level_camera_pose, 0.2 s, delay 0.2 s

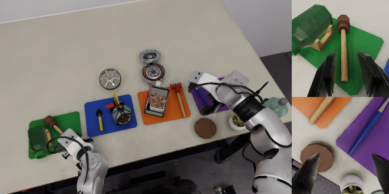R 218 645 330, -14 98 13, 58 -3 81, 81. L -258 671 217, -69 41 59, 65 -1 76, 30. Camera 712, 0 88 48, 100 0 0
R554661332486598513558497581081 L436668304431541559565499576030

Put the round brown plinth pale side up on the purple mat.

R553663323506600498547499588083 L436668304431541560565499576030
